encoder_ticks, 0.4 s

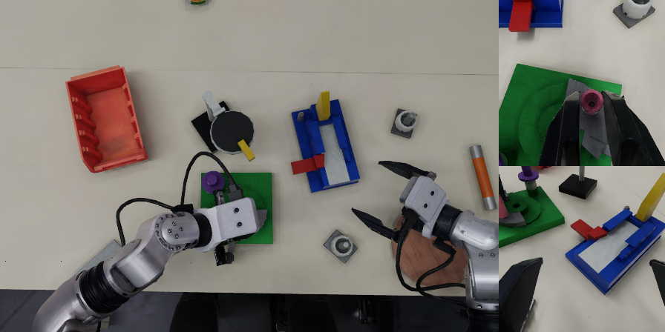R joints -5 -48 -7 -12 27 21 59, 278 -155 101, 47 78 -41, 86 -51 1, 83. L joints -28 49 -29 -37 -30 59 -37, 225 29 66, 17 -71 -68, -97 -24 1, 16. Camera 146 33 851, 21 0 -98, 2 -100 0
1986,1506,1967,1917,2351,2288,2718,83,1724,2602,1723,1628,1707,2716,1632,16

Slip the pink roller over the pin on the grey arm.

1986,1506,1967,1917,2351,2288,2718,83,1738,2601,1709,1644,1720,2689,1632,1
